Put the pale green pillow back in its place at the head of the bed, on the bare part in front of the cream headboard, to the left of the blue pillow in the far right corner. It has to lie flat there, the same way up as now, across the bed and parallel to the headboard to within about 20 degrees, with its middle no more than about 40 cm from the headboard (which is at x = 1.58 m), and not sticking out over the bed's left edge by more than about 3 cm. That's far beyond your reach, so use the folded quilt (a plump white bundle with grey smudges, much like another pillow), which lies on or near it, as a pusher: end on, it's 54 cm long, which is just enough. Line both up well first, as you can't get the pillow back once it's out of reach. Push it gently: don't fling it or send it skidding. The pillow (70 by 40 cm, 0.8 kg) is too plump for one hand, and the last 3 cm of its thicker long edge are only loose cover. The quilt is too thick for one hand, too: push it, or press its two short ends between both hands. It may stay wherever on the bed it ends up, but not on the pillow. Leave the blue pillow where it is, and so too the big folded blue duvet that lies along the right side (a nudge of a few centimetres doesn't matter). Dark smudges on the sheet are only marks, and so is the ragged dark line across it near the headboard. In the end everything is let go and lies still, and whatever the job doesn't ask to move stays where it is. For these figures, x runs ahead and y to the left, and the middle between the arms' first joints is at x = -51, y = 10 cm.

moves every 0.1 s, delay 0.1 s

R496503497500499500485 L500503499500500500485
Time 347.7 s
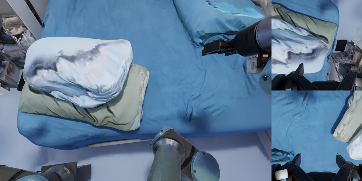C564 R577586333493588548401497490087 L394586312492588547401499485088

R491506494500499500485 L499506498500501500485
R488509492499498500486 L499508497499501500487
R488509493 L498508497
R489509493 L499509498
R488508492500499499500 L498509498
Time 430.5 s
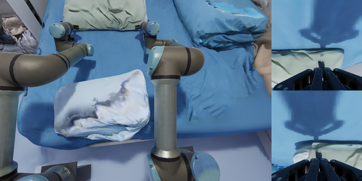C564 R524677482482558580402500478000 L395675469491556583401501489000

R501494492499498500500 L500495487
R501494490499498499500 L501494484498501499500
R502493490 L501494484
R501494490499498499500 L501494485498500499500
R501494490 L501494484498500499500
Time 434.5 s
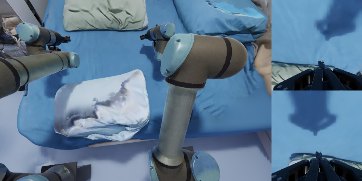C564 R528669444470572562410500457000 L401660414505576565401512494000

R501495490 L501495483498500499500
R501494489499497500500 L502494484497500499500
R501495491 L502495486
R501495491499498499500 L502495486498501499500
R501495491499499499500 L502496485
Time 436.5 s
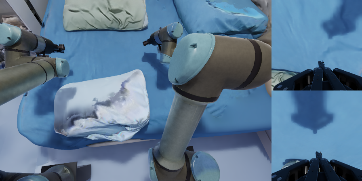C564 R530666425466578552416499447000 L405652387512583554402518495000

R501495490499498499500 L502496485498501499500
R501495489 L502496484497501499500
R502495489499498500500 L502496484
R501495489499498500500 L501496483498500499500
R502495489499498499500 L502496483498501499500
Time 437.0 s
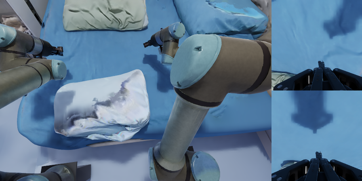C564 R530665420465579549417498444000 L406651380514585551402519495000

R501496490499498499500 L502496483497501498500
R501496491 L502496486
R501495491499498500500 L501496485498500499500
R501495490498498499500 L501496485498500499500
R501495489 L502497483497501499500
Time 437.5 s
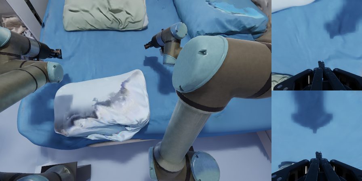C564 R531664415464581547419498442000 L406649373516586548402521496000

R501496489499499499500 L502497484
R501496489499498500500 L502497483498501499500
R502495490 L502496483498500499500
R501495489499498499500 L503496483497500498500
R501496491 L502497486
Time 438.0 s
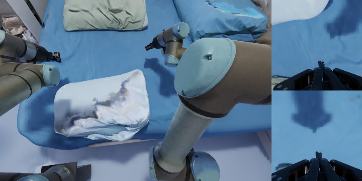C564 R531663410463582544421497439000 L407647366518588545403522496000

R501496491499498499500 L502497486498501499500
R501496490498498500500 L501497485498501499500
R501495489 L502497483
R501496489499498499500 L502497483498500499500
R501496489 L502497483497500499500
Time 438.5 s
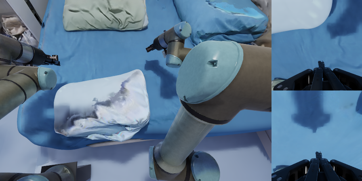C564 R532662406463584541422496437000 L408646359520588542403524496000

R501496489499498499500 L502497483497501499500
R502495489498498500500 L502498483498501499500
R501496491 L502498485498501499500
R501496491499498499500 L502497485
R501496490 L502497485498500499500
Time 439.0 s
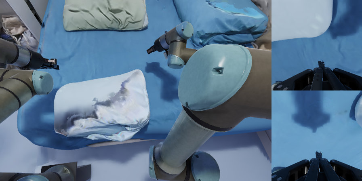C564 R532661401462585538424495435000 L410645352522590539403525496000

R501495489499498499500 L502497483498500499500
R501496489 L503498483497500499500
R501496490498498500500 L503498483497501499500
R501496489499498499500 L503498483
R501495489499498499500 L503498483498501498500
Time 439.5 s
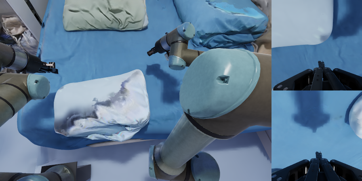C564 R533660396462586535426494433000 L411644345523591535404526496000

R501495491499498499500 L502498485
R502496491 L502499486497500499500
R502496491499498499500 L502499485498500499500
R502496489 L503499483497501499500
R501496489499498499500 L503498482
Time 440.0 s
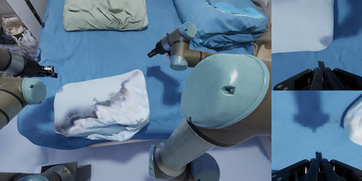C564 R533659391462587532428494431000 L412643338525591532404528495000

R501496489498498500500 L502498483497501499500
R502496489 L503499483
R502496490499498499500 L503499483497500499500
R501496491 L503499485
R501496491499498499500 L502499486498501499500
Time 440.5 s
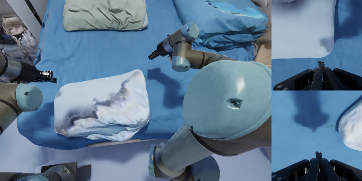C564 R534659386462588529430493429000 L413642330527592528405529495000

R500496489 L503499485498501498500
R501496489498498500500 L503499483497501498500
R501496489499498499500 L503500483
R501496490499498499500 L503500483498500499500
R501496489499498499500 L503500483498500499500
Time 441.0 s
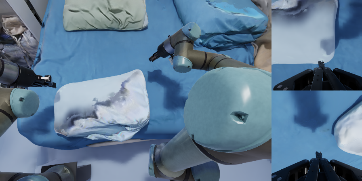C564 R534658382462589526432491427000 L414642323529592525405531495000

R502496489 L503499483497501499500
R502496490499498499500 L503500485
R502496491 L503500485498501499500
R501497490499498499500 L503500484498500499500
R501497489498498499500 L503500483497500498500
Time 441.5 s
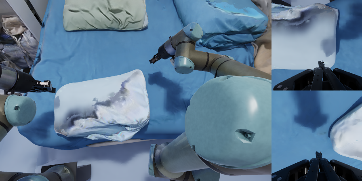C564 R535657377462590523434491426000 L416642316531593522405532495000

R501497489498498499500 L503501483
R502496489499498499500 L504501483498501499500
R502495489499498500500 L504501483498501499500
R502496489 L504500483497501499500
R501497491499498500500 L503501486
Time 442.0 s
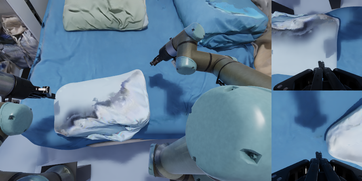C564 R536656372462590519436489424000 L417642309533593518406534495000

R501497490499498499500 L503501485498501499500
R501497490 L503502485498501499500
R502496489499499499500 L504501483497501498500
R502496489499498499500 L503501483
R502496489 L504502483497500499500
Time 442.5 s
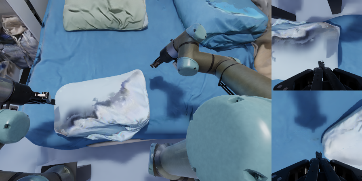C564 R536655367462591517438488423000 L419642302535593514407536495000

R501497489499498499500 L503502483
R501497489498498499500 L504502484497500499500
R501497490 L503501485
R502496491499498499500 L504502486498501498500
R502496490 L504503485498501499500
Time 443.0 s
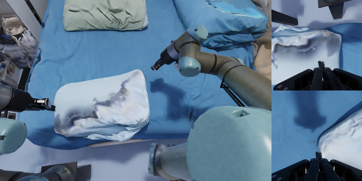C564 R536654362463592513440487421000 L421643295536593511407537493000

R502496489499498499500 L504503484497501499500
R501497489498498499500 L504503483
R502497489 L504503483498501499500
R502496490499498500500 L504503483498501498500
R502496489499498500500 L504503484497501498500
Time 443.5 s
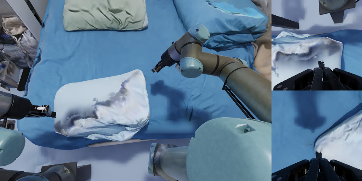C564 R537653357463592510442486420000 L423644288537592508408538494000

R501497491 L503502486
R501497490499499499500 L504503486498500499500
R501497490499498499500 L504503485498500499500
R501496488 L505505483497500499500
R501496489499498499500 L504504484
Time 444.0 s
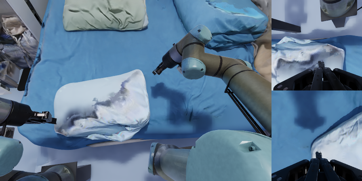C564 R538652353463593507444484418000 L424645281539592504409540493000

R502497489499498499500 L504504484498501499500
R502497489498498499500 L504504484498501499500
R501496489 L505504484497501499500
R501497490499499499500 L504504486
R501497491499498499500 L504504487498500499500
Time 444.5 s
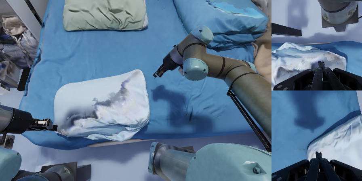C564 R538651348464593504446483417000 L426647274541591501409540492000

R502498492 L503504488
R501497493 L503504489498501499500
R502497494500499499500 L503503490
R501498494 L503503491498501499500
R501498494499498500500 L502503492
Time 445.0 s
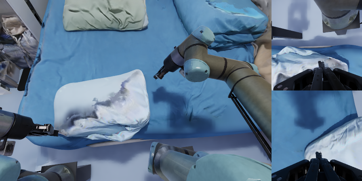C564 R538650345465594502448482416000 L428648270542591498409541492000

R500498495 L502503493
R501497495 L502503493
R501497497500500499500 L502502494499500499500
R501498496 L501502494
R500499496 L501502495
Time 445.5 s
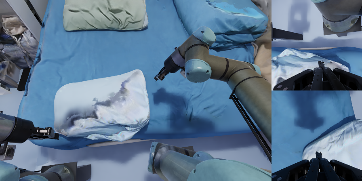C564 R539650342465594500449481416000 L429649267543590497410542492000

R500498497500499500500 L501502495
R500498497 L501502496499500500500
R500498498 L501502496
R500498498 L501502496
R500498498 L500501496
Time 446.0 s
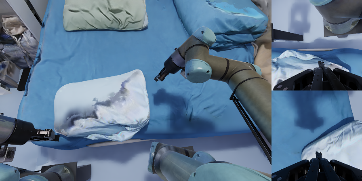C564 R539650341465594500450481416000 L429650265543590496410543491000

R501498498499499499500 L500501497
R501498498 L500501497
R501498498 L501502497499500500500
R500499498 L501501497
R500499498 L501502497
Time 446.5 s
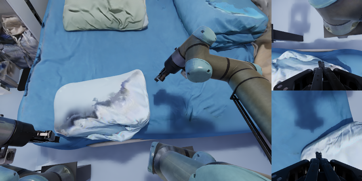C564 R539650340466594498450480415000 L429650264543590496410543491000

R500499498 L501501496
R500498498 L501502496
R500499497 L501501497499500499500
R500499498 L500502498
hold
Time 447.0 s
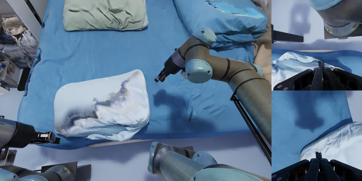C564 R539649339466594498450480415000 L430650263544590495410543491000

hold
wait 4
R500505500 L500506499
R500511500 L500512499
R500517500 L500516500
R500518500 L500516501
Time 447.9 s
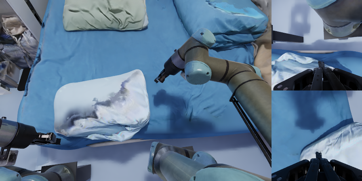C564 R539651339466594499450481415000 L430653262544590495410543491000

R500518500 L500516501
R499517500 L500516500
R499517499 L500516500
R499515499 L500514500
R499515499 L500514501
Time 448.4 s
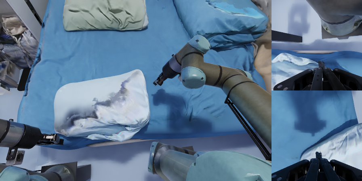C564 R539659339466594499450481415000 L430660262544590495410543491000

R499516500 L500515501
R498517500 L500516501
R498517499 L501516501
R498517499 L501516501
R498518499 L500517501
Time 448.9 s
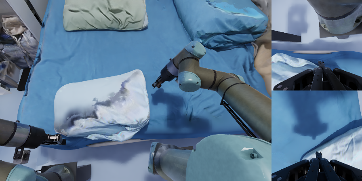C564 R539666339466594499450481415000 L430667263544590495410543491000

R498518500 L500516501
R498515499 L500514501
R495512499 L500512505
R491511499 L500511509
R487512499 L499511512
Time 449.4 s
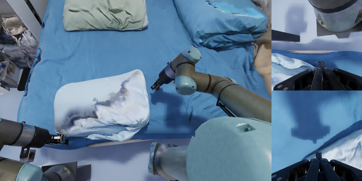C564 R537672339466594499450481415000 L430674264544590495410543491000

R487513498 L500511511
R489510498 L499510509
R490506499 L500506508
R490503499 L499502509
R491502499 L499500510
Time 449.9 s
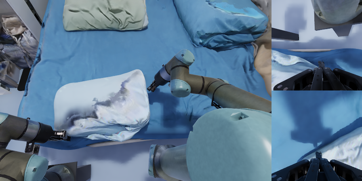C564 R533676339466594499450481415000 L430678268544590494410543490000

R492501499 L499499510
R495500499 L498499509501501500500
R497500500 L497499510
R499500500500501500500 L494499512502502501500
R498500500501502500500 L493499514
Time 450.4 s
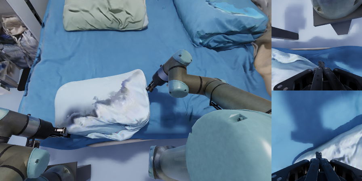C564 R531676339466594499450481415000 L428678272543590494410543492000

L492499515503502501500
R498501499501502501500 L492499515
L492499516503502500500
R499500500501503501500 L492499517
L493499517503502500500
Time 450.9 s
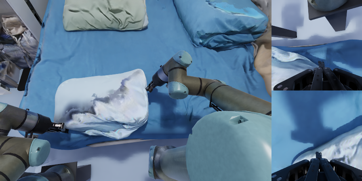C564 R530677339466594501448482416000 L425678278542590496409542495000

R500500500501503500500 L493498516503501501500
L493499516503502501500
R499500500501502500500 L493499514
R499500500501502500500 L494499514502501500500
L494499515502501500500
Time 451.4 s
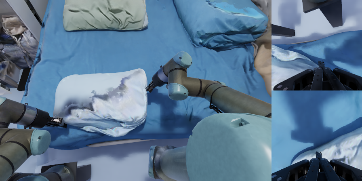C564 R530676339466594503446483418000 L421678284542591498409542498000

R499500500501503500500 L494499517503502500500
L493499517502502501500
R499500500501503500500 L493499516502502501500
L493500517502501501500
R499500501501503500500 L494500516503501500500
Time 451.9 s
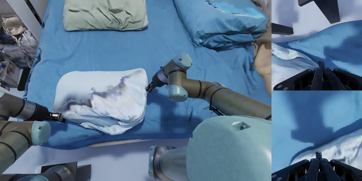C564 R530677339466594505443483419000 L418678291541591499409541502000

L495499515
L495499514502502500500
R500500500501502500500 L495499516
L495500517502502501500
R500500501502503500500 L495499517
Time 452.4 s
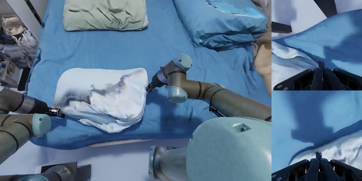C564 R530676339466594507441484421000 L416678298540592501409540505000

R499500501 L495499517503502500500
R499500501501503500500 L495499517503502500500
L495500517503502500500
L496500515
R500500501501502500500 L496500515502501500500
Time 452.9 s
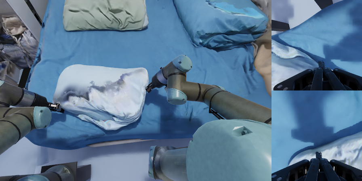C564 R530677340466594509438485423000 L413678305540592503408539509000

L496499515
R499500501501503500500 L496499517502502501500
L496499517
R499500501501502500500 L496500517502502501500
R500500501501502500500 L496500518502502500500
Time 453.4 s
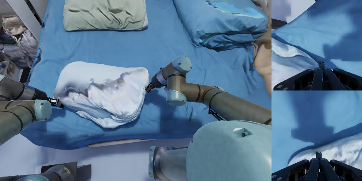C564 R529677340467594511436486424000 L411678311539592504408538511000

R499500501502503500500 L496500517503502500500
R499500501 L497499515
R499500502 L497499515502501501500
R500500502501502500500 L498499516
R500500502 L497500517502502501500
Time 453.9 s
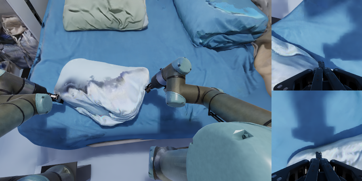C564 R529677340467593513435487425000 L410678318538592506408537514000

R500500502501503500500 L498500517
R499500502 L497500518503502500500
R499500502501503500500 L497500518
R499501502 L497500518503502500500
L498500515
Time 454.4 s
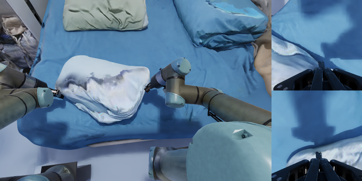C564 R529676341467593515432488428000 L408678326538592508409536518000

R499500502501502500500 L498500514
R499500502 L499500515502501501500
R499500502501503500500 L498500517
R500500502 L499500518502502501500
R499500502501502500500 L499499518502502500500
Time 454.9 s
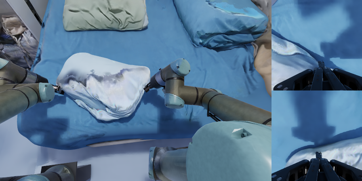C564 R528677342468593517430489429000 L407678332537592510408535521000

R499500503501502500500 L499500517
R499500503 L498500517502501500500
R500500502501502500500 L499500515
R500500503 L499500515502502501500
R499500503501503499500 L499500516
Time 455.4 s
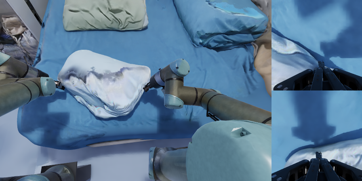C564 R528676342468593519429489431000 L406678339537592512409534523000

R499500503 L499500517502502501500
R499500504501503500500 L500500517
R500500504 L500500517502502500500
R499500504502502500500 L500500518
R500500503 L500501518502502500500
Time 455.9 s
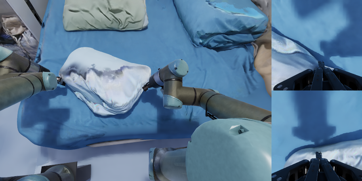C564 R527677343469593521427490433000 L406678347537592513409532526000

R500500503501502500500 L500500515
R500500503501502500500 L500501515502501501500
R499500504501503500500 L501500515502501501500
R499500504 L501500518502502501500
R499501503501502500500 L501500517
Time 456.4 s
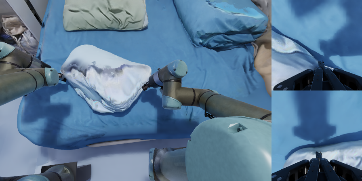C564 R527677345470593523425491434000 L406678354536592515409531529000

R500500504501502500500 L501500518502502500500
R500500504 L501501517
R500500504501503500500 L501500518502502500500
R500500504 L501500515
R500500504 L502500514502501501500
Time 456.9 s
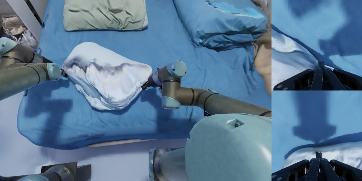C564 R526677346470592525423492436000 L406678361536592516410530532000

R500500503501502500500 L502501515
R500500504 L502501518502501501500
R500500504 L502501518502502500500
R500500504501502500500 L502500517
R500499505 L502500517502502500500
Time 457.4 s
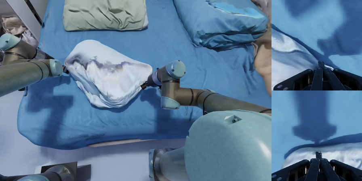C564 R526677347470592526422492438000 L406678368536592518410528534000

R500500505501503500500 L502500517
R500500504 L502501514502501500500
R500500504501502499500 L503500515502501500500
R500499505501502499500 L503500515
R500500505 L504500518501502501500
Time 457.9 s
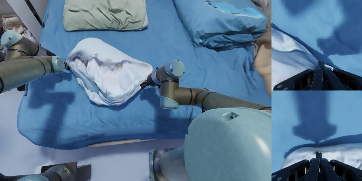C564 R525677348471592528420493440000 L407678375536591520411527536000

R500499505501502500500 L503501517501502501500
R500500505502502500500 L503501517
R500499505502503500500 L503501516502501500500
R500500504 L504501517502501500500
R500500503 L504501514
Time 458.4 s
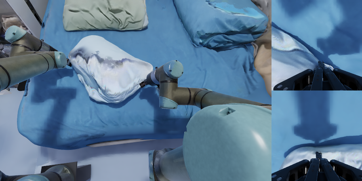C564 R525677350472591530419494442000 L408678382536591521411525539000

R500500504501502500500 L504501515501502501500
R501500505 L504501514501502501500
R501499506501503500500 L505501517502502501500
R500500505 L505502516
R500499505501502500500 L505502517502501500500
